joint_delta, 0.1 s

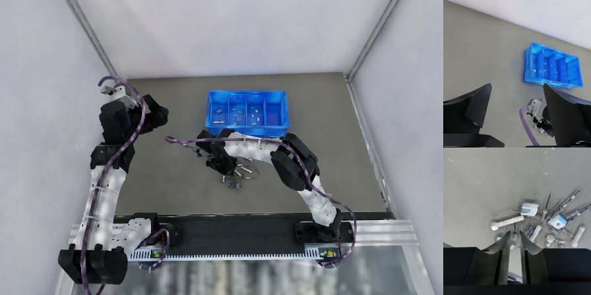R joints 56 126 96 -56 2 0, 226 28 23, 4 7 -100, 83 -55 0, 14. L joints -2 56 59 -25 7 -23, 332 267 301, 92 -14 -37, 2 -92 39, 84. Camera -149 21 952, 47 3 -88, -1 -100 -4

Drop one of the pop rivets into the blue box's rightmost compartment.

R502505484509502500501
